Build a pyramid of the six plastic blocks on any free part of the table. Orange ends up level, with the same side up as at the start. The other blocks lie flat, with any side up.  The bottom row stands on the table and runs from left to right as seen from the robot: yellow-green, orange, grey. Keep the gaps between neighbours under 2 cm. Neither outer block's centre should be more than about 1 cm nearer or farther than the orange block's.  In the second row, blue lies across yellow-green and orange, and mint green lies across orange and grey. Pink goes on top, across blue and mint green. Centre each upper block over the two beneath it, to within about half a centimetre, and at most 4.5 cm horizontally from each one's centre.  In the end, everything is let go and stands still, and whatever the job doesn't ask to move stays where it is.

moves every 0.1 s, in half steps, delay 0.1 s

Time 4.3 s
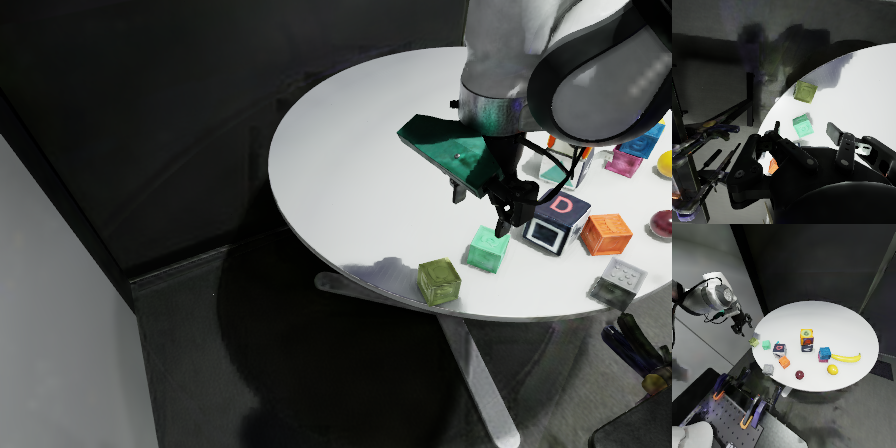C546 R543621362504600500452502588082e610473318

R453578510504534505500
R457580509502532503500
R464576511502526503500
R468568513502522503500
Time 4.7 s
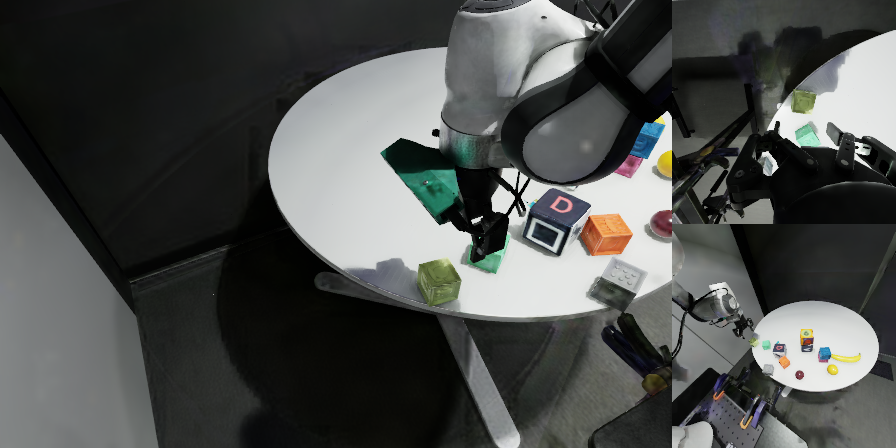C546 R538632361502600499466502594082e603480321

R471556514502520503500
R475546513502518503500
R479530512502512503500
R484524512502510503500
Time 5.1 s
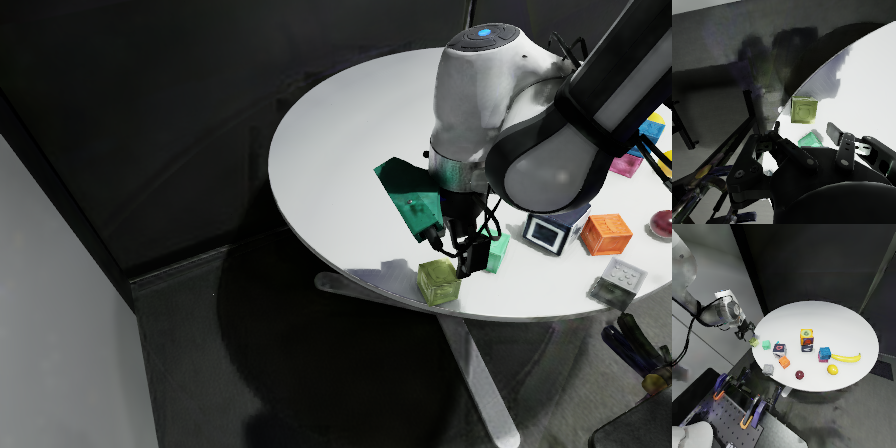C546 R535640362501600499473502596082e599486324

R488520511503508500500
R490520510503508500500
R490522510503506500500
R490522510501506502500
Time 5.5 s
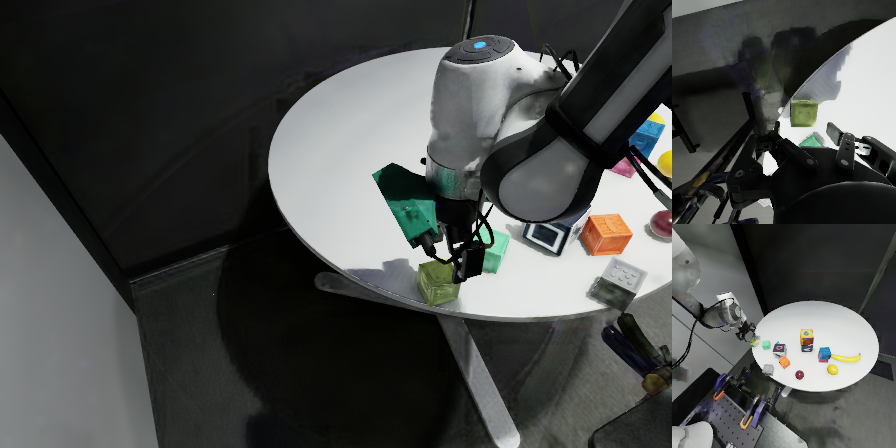C546 R534642362501600499475501597082e597488325

R490522510501506502500
R490518510502506503500
R490512510502506503500
R491506509
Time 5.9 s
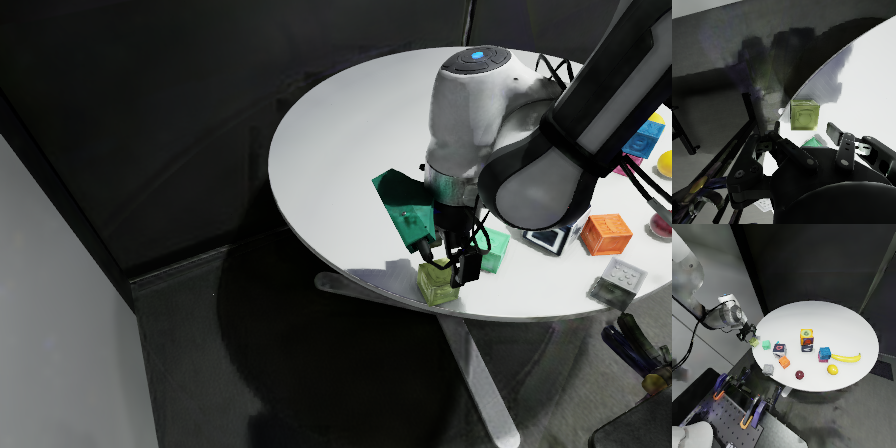C546 R534645362501600499476501597082e596490325

R491502509
R491500509
R491500509
R495502506
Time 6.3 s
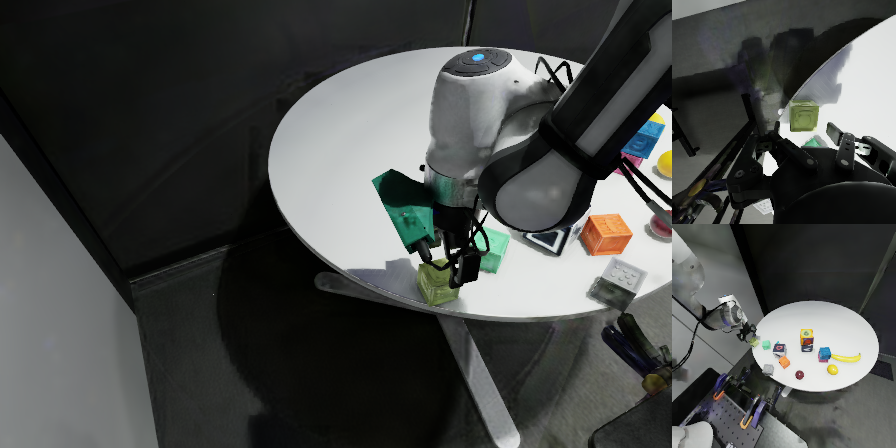C546 R534645362500600499477501597082e596490326

R496502505
hold
hold
hold
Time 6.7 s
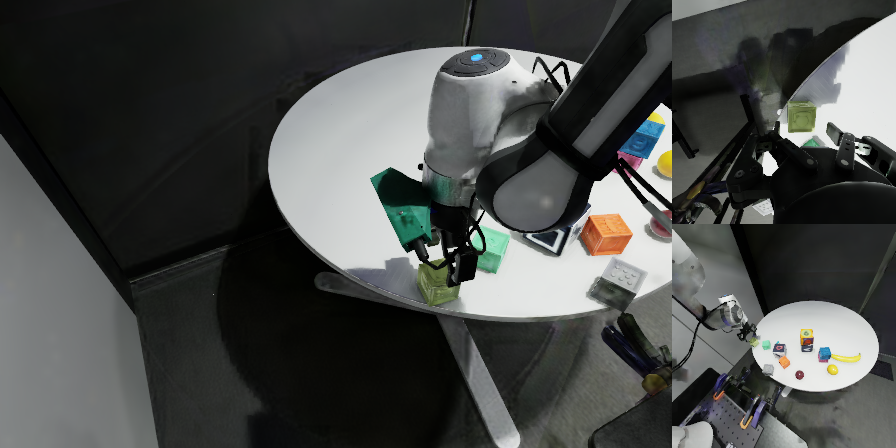C546 R533645363500600500478500598082e595491326

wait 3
R497518500500496500500
R497532502500494500500
R497540502500492500500
R498542504500492500500
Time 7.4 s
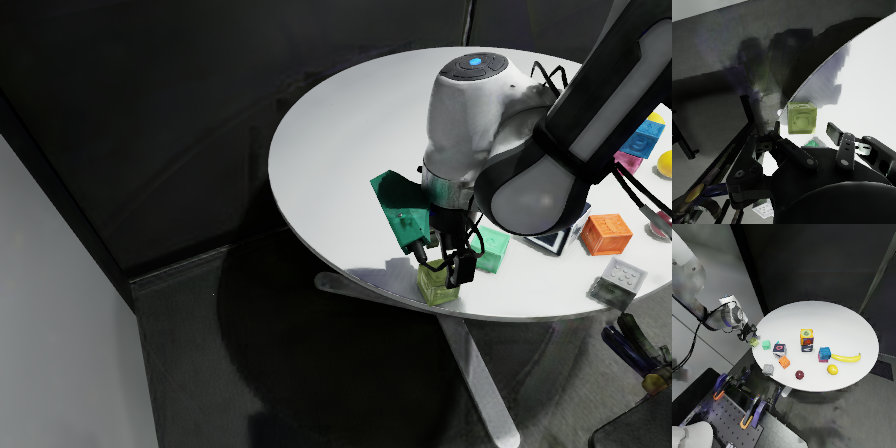C546 R533648363500600500479500598082e594493326

R496538505500492500500
R497532507500492500500
R497526507502492499500
R497522507502492499500
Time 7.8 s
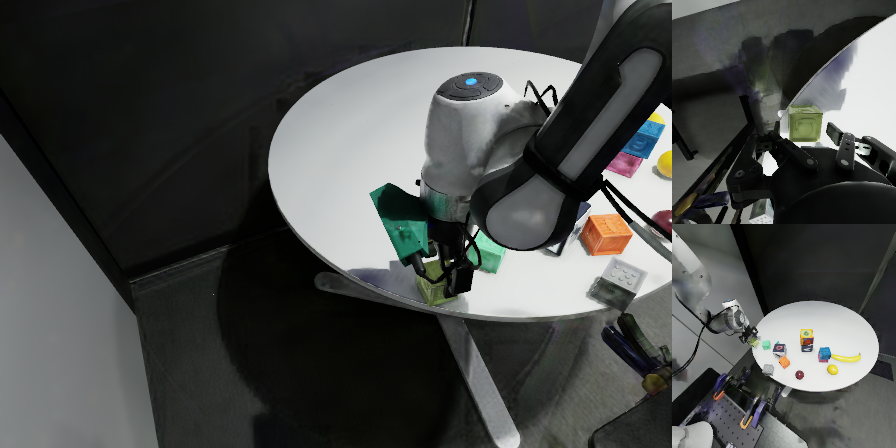C546 R533653363500600499478501598082e592496327

R499516506502494499500
R498514504500494500500
R499516506500494500500
R501514504500494500500
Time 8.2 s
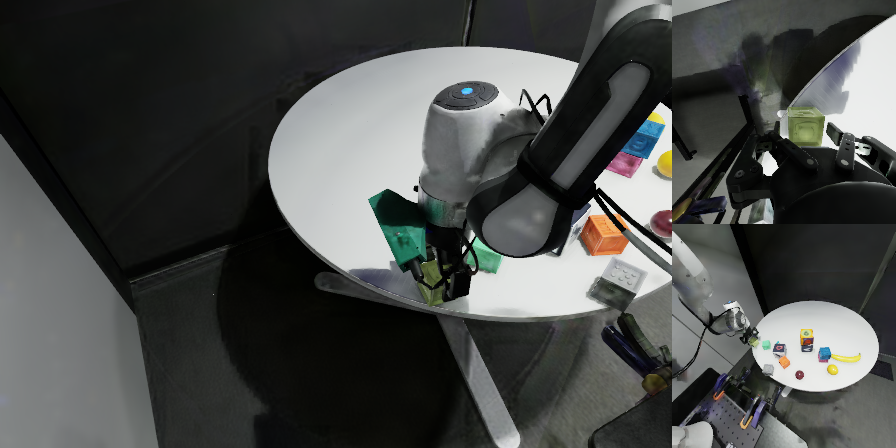C546 R532655363500600499478501597082e591499328

R501510504500494500500
R501506504500494500500
R501502504501494502500
R501500504501494502500
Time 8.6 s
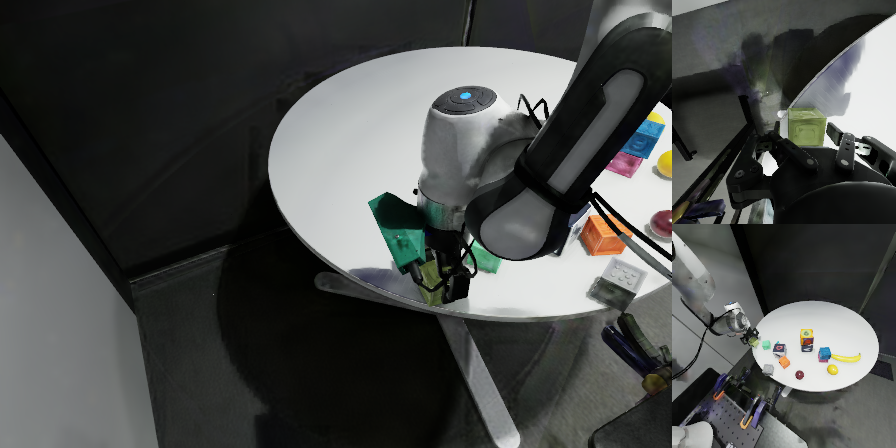C546 R532657363500600499478501597082e591500328

R502500503500494500500
hold
hold
hold
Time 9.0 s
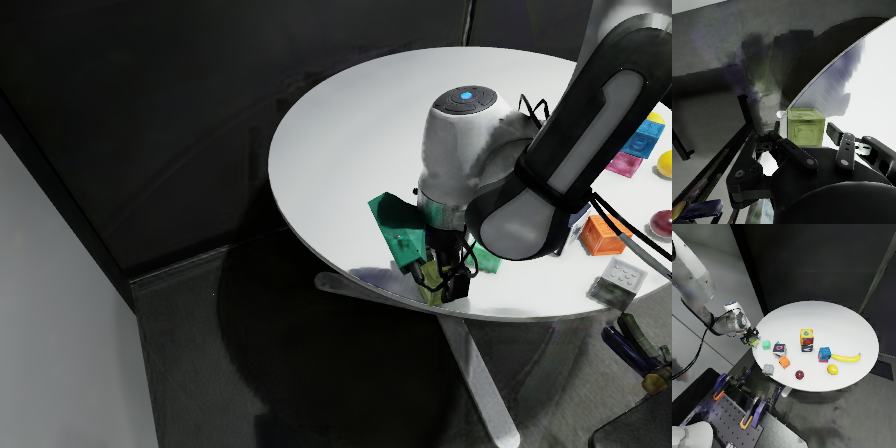C546 R532657363500600500476500597082e591500328

hold
hold
R503500500500500500460
R503500500500500500460
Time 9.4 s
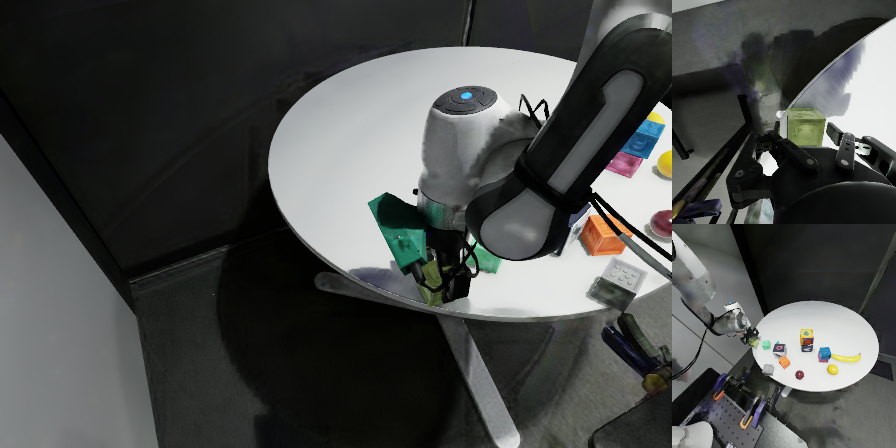C546 R532657363500600499475501597080e591500328

R503500500500500500460
R500500500500500500460
R499500498500500500460
R499500498500500500460
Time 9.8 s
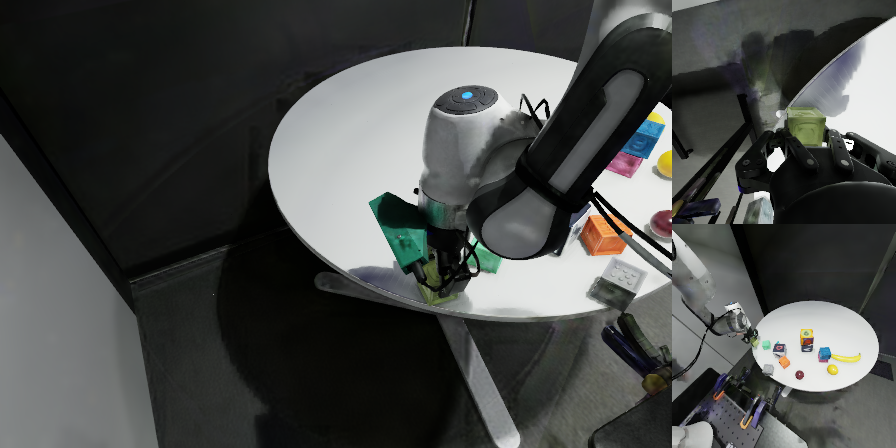C546 R533657364500600500475500597048e591500328

R499500498500500500460
R499500498500500500460
R499500498500500500460
hold
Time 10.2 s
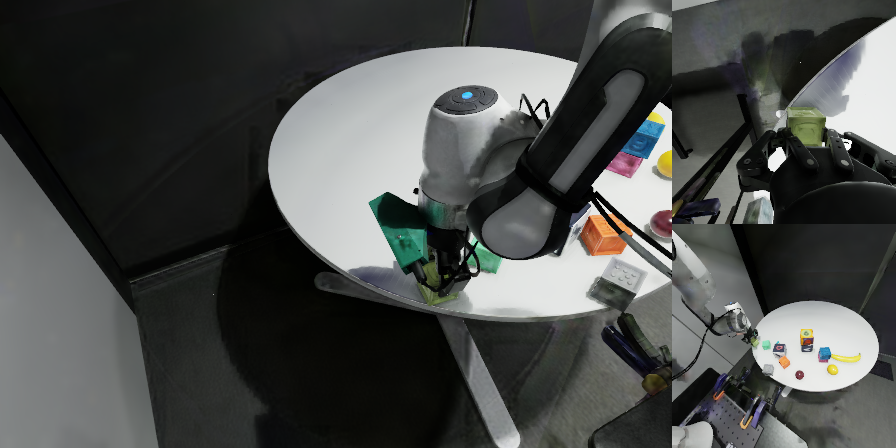C546 R533657364500600500475500597048e591499328

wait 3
R499482498
R499464498
R500426500
R503390500
R514374529499498498490
R527370557498494497490
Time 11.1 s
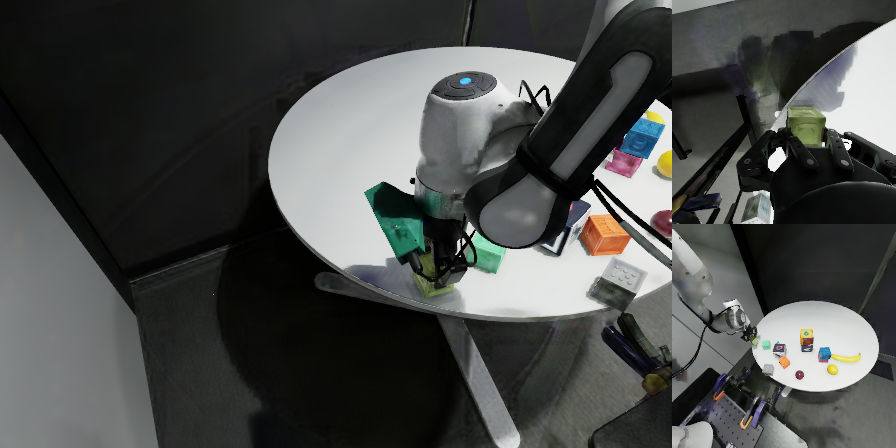C546 R530648366499600501474499597048e594495328

R535398576498492497490
R537428582496492498490
R528456576494494499490
R518478573493492500490
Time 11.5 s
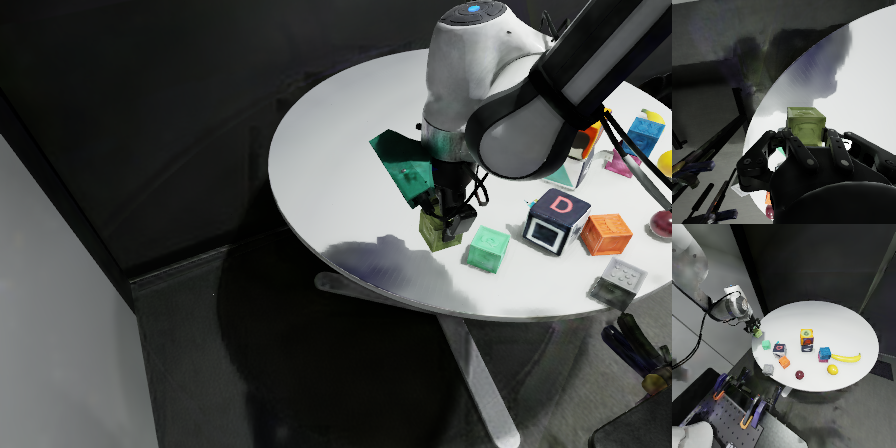C546 R536636381501600503470498595048e601489329

R511490573493492500490
R504498574494492502490
R502512578494492502490
R500520579494492502490
